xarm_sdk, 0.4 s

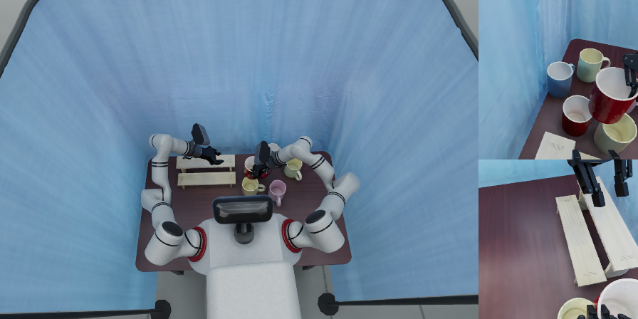R 352 -63 212, 11 55 -83, 98 -21 -1, 7. L 417 81 252, 16 -61 -77, -97 -26 1, 35. Camera -191 22 1387, 46 -3 -89, -7 -100 -1
right.set_servo_cartesian([351.6, -63.5, 211.5, -179.2, -33.7, 77.7])
right.set_gripper_position(89)
left.set_servo_cartesian([417.3, 80.5, 252.0, 179.6, -39.4, -74.5])
left.set_gripper_position(474)

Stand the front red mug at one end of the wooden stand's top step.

right.set_servo_cartesian([360.7, 10.4, 212.6, -179.8, -33.8, 80.0])
right.set_gripper_position(0)
left.set_servo_cartesian([427.2, 56.7, 265.3, 180.1, -40.1, -80.4])
left.set_gripper_position(436)
